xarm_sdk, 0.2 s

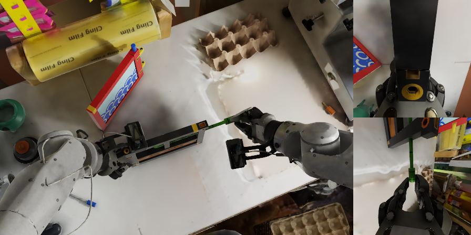R 413 -257 115, 66 37 -65, 72 -6 70, 15. L 434 47 69, -1 -46 -89, -100 3 0, 19. Camera 200 2 1063, 28 -12 -95, -39 -92 0
right.set_servo_cartesian([413.3, -257.2, 115.4, 133.2, -17.5, 103.1])
right.set_gripper_position(103)
left.set_servo_cartesian([434.0, 46.7, 69.5, -179.9, -27.3, -91.8])
left.set_gripper_position(133)

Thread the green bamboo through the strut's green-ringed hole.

right.set_servo_cartesian([413.5, -250.2, 115.4, 133.2, -17.5, 103.2])
right.set_gripper_position(0)
left.set_servo_cartesian([434.0, 46.9, 69.4, -179.9, -27.3, -91.8])
left.set_gripper_position(30)
